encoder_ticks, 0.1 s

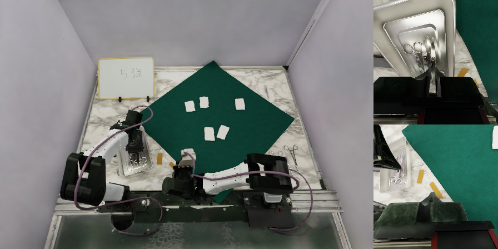R joints 87 105 54 -4 53 69, 137 84 47, 82 30 -49, 16 -94 -30, 0. L joints -13 79 41 -37 -6 -17, 229 264 31, 28 5 -96, 11 -99 -3, 12. Camera -154 41 950, 49 -1 -87, -2 -100 0
3039,3247,2665,2004,2656,2837,0,1903,2944,2520,1628,1978,1854,12

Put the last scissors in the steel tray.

3046,3250,2643,2038,2687,2826,0,1908,2922,2527,1634,1981,1857,0
